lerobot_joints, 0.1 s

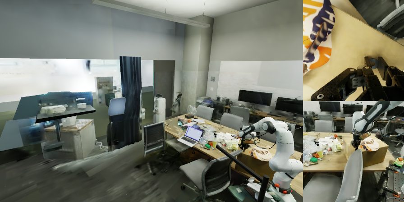R joints -8 19 -3 -121 -1 139 3, 563 -100 126, -3 0 -100, 22 98 -1, 19. Camera -878 1262 1215, 96 -12 -26, -12 -99 0
{"j1.pos": -7.6, "j2.pos": 18.6, "j3.pos": -2.6, "j4.pos": -121.0, "j5.pos": -1.3, "j6.pos": 139.0, "j7.pos": 3.2, "grip.pos": 21}

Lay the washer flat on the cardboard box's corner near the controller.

{"j1.pos": -8.1, "j2.pos": 19.1, "j3.pos": -2.3, "j4.pos": -120.9, "j5.pos": -0.6, "j6.pos": 139.2, "j7.pos": 2.0, "grip.pos": 0}
